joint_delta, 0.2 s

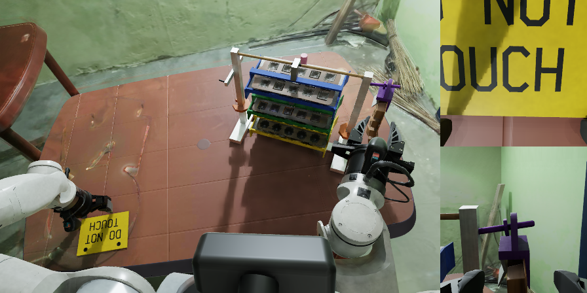R joints 71 91 -105 -144 -6 37 -32, 414 -229 294, 94 -35 -5, -35 -94 0, 45. L joints -59 -20 107 -89 60 -37 -2, 307 518 19, 10 2 -99, -22 98 0, 82. Camera -4 -11 851, 54 17 -82, 9 -99 -14

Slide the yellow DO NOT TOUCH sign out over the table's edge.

R500500500500500500500501 L503502499501502502498501
